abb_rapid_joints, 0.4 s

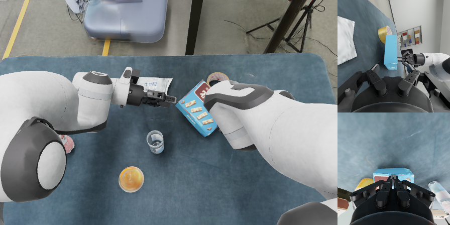R joints 6 17 1 -139 63 165 35, 523 -199 68, 26 28 -92, -72 69 0, 1. L joints 2 43 -7 -105 -76 108 24, 581 -18 98, -9 -95 -30, -26 -27 93, 85. Camera 199 -28 871, 41 2 -91, 0 -100 -2
T_ROB_R: MoveAbsJ [6.2,16.6,1.1,-138.5,63.4,164.6,35.3], vmax, fine, tool0;
T_ROB_R: g_MoveTo 1.2;
T_ROB_L: MoveAbsJ [2.1,43.1,-7.2,-104.5,-76.1,107.7,23.8], vmax, fine, tool0;
T_ROB_L: g_MoveTo 85.0;

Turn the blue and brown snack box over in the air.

T_ROB_R: MoveAbsJ [6.0,17.4,1.2,-138.8,64.0,165.1,34.4], vmax, fine, tool0;
T_ROB_R: g_MoveTo 0.2;
T_ROB_L: MoveAbsJ [0.0,44.7,-8.8,-103.8,-78.7,110.9,24.3], vmax, fine, tool0;
